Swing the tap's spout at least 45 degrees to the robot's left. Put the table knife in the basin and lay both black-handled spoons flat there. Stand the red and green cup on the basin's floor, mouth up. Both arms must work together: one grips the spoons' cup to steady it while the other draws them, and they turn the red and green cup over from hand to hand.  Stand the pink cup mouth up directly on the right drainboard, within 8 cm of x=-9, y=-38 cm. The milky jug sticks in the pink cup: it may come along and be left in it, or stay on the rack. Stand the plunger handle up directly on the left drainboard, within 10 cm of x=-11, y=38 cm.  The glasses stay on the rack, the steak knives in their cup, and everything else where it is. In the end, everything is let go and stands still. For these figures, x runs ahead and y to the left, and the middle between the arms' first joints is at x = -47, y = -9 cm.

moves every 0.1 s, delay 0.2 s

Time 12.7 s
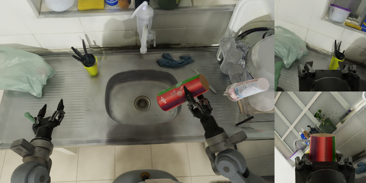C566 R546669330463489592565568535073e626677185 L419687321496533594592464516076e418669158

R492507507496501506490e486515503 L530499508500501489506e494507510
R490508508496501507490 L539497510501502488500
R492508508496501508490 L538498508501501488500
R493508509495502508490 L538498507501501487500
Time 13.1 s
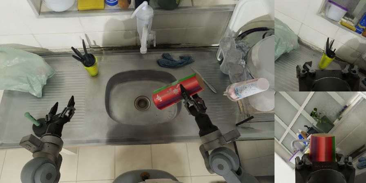C566 R543672332465490593559574531073e621683187 L430687324501533594586452516081e418674162

R494507508496502507490 L534498506500502488500
R493506508496501508490 L534499504500502487506e505512509
R494508510495501508490 L536499503500501485506
R494506508496501506490 L530500502500501488500
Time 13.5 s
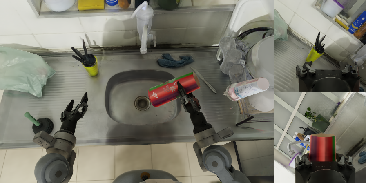C566 R541675335468492594551583524073e615688188 L444687326509532594577438514083e421680166

R494506508496501507490 L530498502501501488500
R493507509495502509490 L533499501500501486500
R494506508497502507490 L528500500500502488500
R493506508497501507490 L528499501501502488506
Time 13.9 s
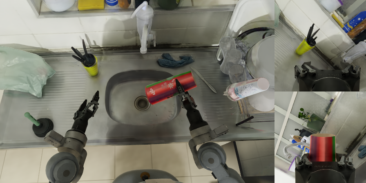C566 R540677339471496596542589517073e609693190 L457687327516530594564424513087e425684168

R493508509495501508490 L533501501500501486506
R494506508496501507490 L528501500500501488500
R493505508497501507490 L528500500500501488500
R493507509496502508490 L532501501500501486500e506506504
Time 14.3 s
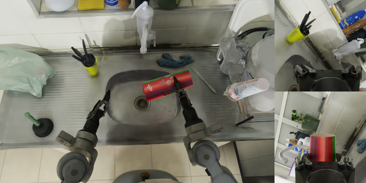C566 R537680342474498596533594511073e603697192 L469686327523525594550414511092e430688169

R494506508496502507490 L528500501500501488500e498504505
R494506508496501507490 L529502500499502488506
R493507509496501508490 L534501501500502486506
R494506508496501507490 L528501501500501488500
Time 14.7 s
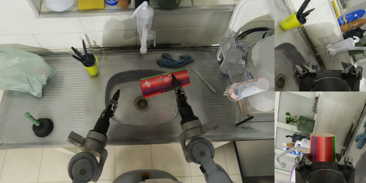C566 R536682345476501597523597505073e596700194 L480686327528521594535407511094e434690170

R494506508496502507490 L527502500500501489500e496504507
R494505508496502507490e499505514 L528500501500501488500e491504510
R493506508497501507490e505504516 L528503500499502489500
R495503505 L516502500499501493500
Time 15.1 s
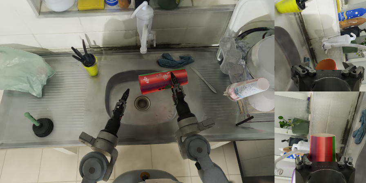C566 R534685348479505598511599498073e592702196 L492686328533515593517402510098e436692172

R496503504499500502490 L512501500500500495500e493502506
R496502504498500503490 L513500501500500494500e489502509
R496502504498500503490e505501511 L515502500500501495500
R497502503499500502490e509500512 L511501500500501496500
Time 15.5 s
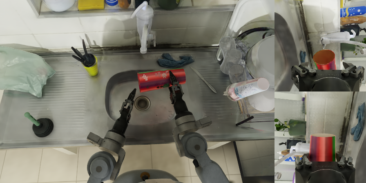C566 R533686350479506598506600495073e593703200 L499686328535512593508401510098e435693175

R496502503499500501490 L509501500500501496500
R497502502 L507500500500500497500e490501507
R497501502499500502490 L507501500500500497500e488501508
R497502502e507500508 L508500500500501497500
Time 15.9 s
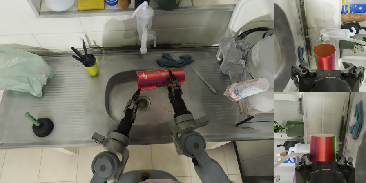C566 R532687351480507598504600494073e594704203 L502686328536510593503401510098e434694177

R498501503499500502490e509500510 L507502500500501497500
R498501502 L505501500
R498500501 L503501500e494500504
Le493500504
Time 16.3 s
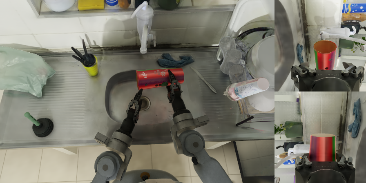C566 R532688351480508598501600492073e595704204 L505686328538509592499400510098e432695179

hold
hold
hold
hold
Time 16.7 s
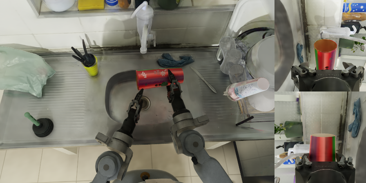C566 R531688351480508598501600492073e596704205 L505686328538509592499400510098e432695180

L500501503
L501501507
L504502516
L506502522
Re507499505 L508503528e503516534
Re508498506 L509504531e501515539
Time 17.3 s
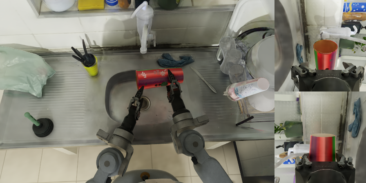C566 R531688351480508598501600492073e596704205 L506687334538508592499400509098e433698186

L508505530500499501500
L507505526
L506504518e498506524
L504502512e492502520
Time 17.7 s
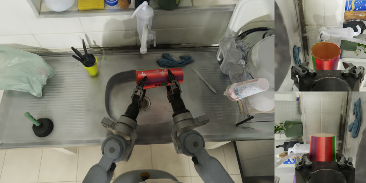C566 R531688351479508598501600492073e597703206 L510688345537508593499400509098e434703198

L502502505500501501492
L501501502499501501492
L500501501499500501484
L500499501500500500484
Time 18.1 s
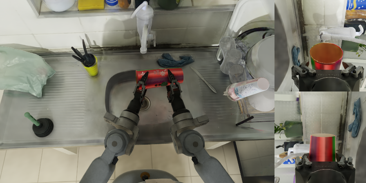C566 R531688351479508598501600492073e598703206 L511689348537510592500401510092e433704203

L500499500501500500484
L500500500500500500484
L500500500500500500492
L500500500500500500492
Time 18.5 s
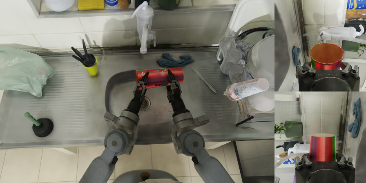C566 R531688351480508598501600492073e598703206 L511688348537509592500400510082e433704204

R500499500500500500530 L500500500500500500492
R500499500500500500530
R500500500500500500524
R500501500500500500508
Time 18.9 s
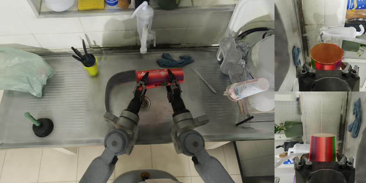C566 R531688351479508598501600492095e598703206 L511688348537509592500400510082e433704204

hold
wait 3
R506500499
R512500497
R526499495
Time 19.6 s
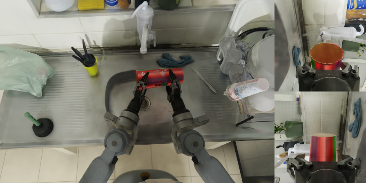C566 R531688351479508597501600492102e599702205 L511688348537509592500400510082e433704204

R534499494
R526499496 Le491498505
R525500496499500497495 L500500500500500502490e487497508
R531500494498499495495 L501500500501501504490
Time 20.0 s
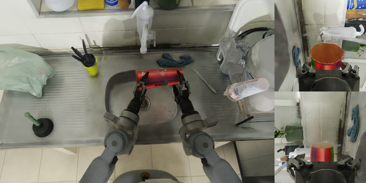C566 R542688350480508598501600492102e606699201 L511689348537509592500401510082e433704204

R528499496499500495500
R521501497498499493494 L501501500502502506490
R519505497496498489495 L501502501502503511490
R520505499495498485492 L500503502503504515490
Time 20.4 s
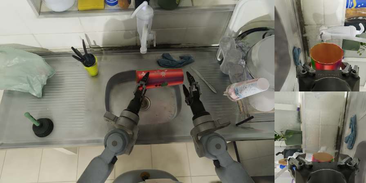C566 R552689348479514597510599488095e615692199 L511689348538511592508401508082e428703207

R516505500494497484495 L501501501504505516490
R515503501494496484492 L502502501504506517490
R515501501494496483494 L502501501504506517490
R515502501495496483491 L501501502504505517490
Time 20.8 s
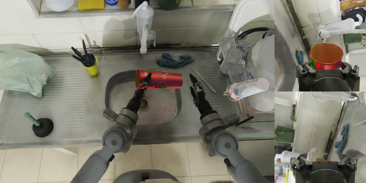C566 R558693347479526594530593480088e624687202 L512690348542515590528404503082e422701212

R514501501495496483494e518487516 L501501501503505517490
R515504501494497483492e515488516 L502501501503505517490
R514502502495497484494 L501500501504505516490
R514503502495496484492 L501501501504506516490
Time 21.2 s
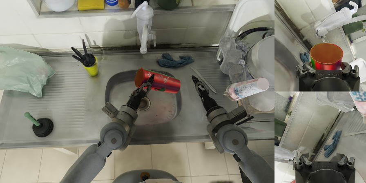C566 R564696347482540590552581474079e632681209 L512691349544521587551414495082e416698220

R514504501494496483495 L500502502504505517490
R513508503494497483494 L500501502505505517490e492494517
R511510506494497484500 L502501501504506517490e493494516
R511518509494496484494 L502504501504505517490
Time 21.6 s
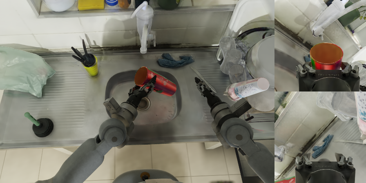C566 R569699348489552585571564471071e637677217 L513692349545527585569429486082e412696227

R512521513494496483500 L503503502504505517490
R511526514493497483494 L508514502503505516490
R509526515494497484500 L511518505504505516490
R508526514494497486494 L516529504503505516490
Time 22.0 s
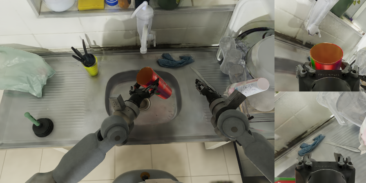C566 R574708351498561579586542470065e637677226 L515694350544533583583449476082e412694234

R508525513494498487500 L519530504503504514490
R506518511496498490500e489510516 L515526503502503511490
R505518510496498490500 L515526503502503510490
R506518510496498489500 L515526505503503511490
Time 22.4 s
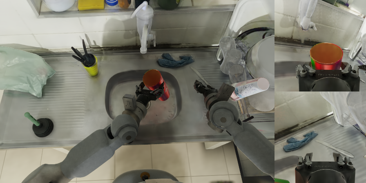C566 R577717356507567574593523471060e634680235 L522705351542539582589467469082e415695241

R505517509496498490500 L516527503502503510490
R503510506497499494500 L508516503501501506490
R503508505498500495500 L505513503501501505490
R503508505498500495500e502495512 L506512503501501506490
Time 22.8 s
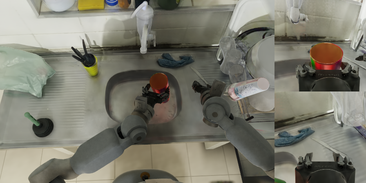C566 R579724359514569571596509473060e631682240 L528714352540542581591480465082e419696245

R503509504498499495500e503492513 L507513502501502505490
R505506505499499496500 L506510503501501504490
R504505504499499497500 L503509503501501504490
R502504503499500497500 L503506502e498495511
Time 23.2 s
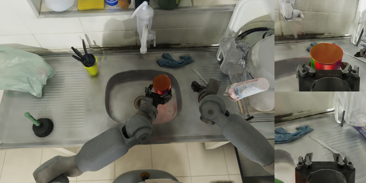C566 R580727361517570569596502474060e630681244 L531719353539544581592487463082e422696248

R501503503499500497500 L501506502501500502490e496494511
R500504502e504492510 L500506502501500503490
R502504503499500498500e506490510 L501507502501501503490
R504502503499499497500 L502505502
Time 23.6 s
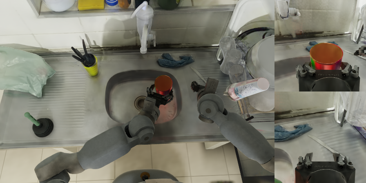C566 R580729361519571568597499474060e630681246 L532721353538544581592490462082e422695250

R502501502 L500503501
hold
hold
hold
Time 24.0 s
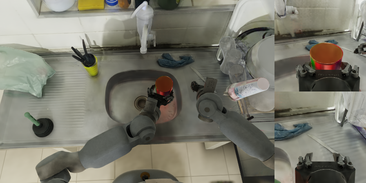C566 R581730362520571568597496475060e631679248 L533722353538545581592492461082e423695251

hold
L498500501
hold
hold
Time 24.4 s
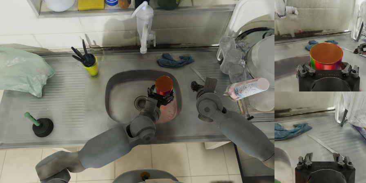C566 R581730362520571568597496475060e631679248 L533722354538544581592492461082e422695251

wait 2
R502501502 L500502500
R504502504 L501503500
R509505509 L501506500
R512508514500501500500 L502508500
